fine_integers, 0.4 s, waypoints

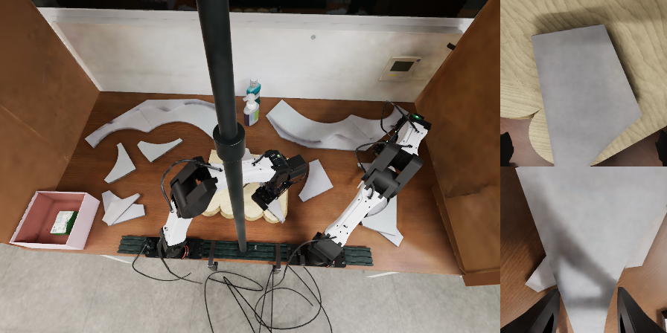R 364 -524 63, -3 1 -100, -76 -65 2, 36. L 188 -84 78, 1 0 -100, 72 -69 1, 95. Camera -147 -30 916, 48 3 -87, 5 -100 -1
36365,-52362,6250,28534,-13076,-483,3577,18829,-8397,7845,28840,12295,75,9470

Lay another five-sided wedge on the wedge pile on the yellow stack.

37950,-39327,12452,30680,-5921,490,0,20160,3379,10210,30324,7200,413,8590
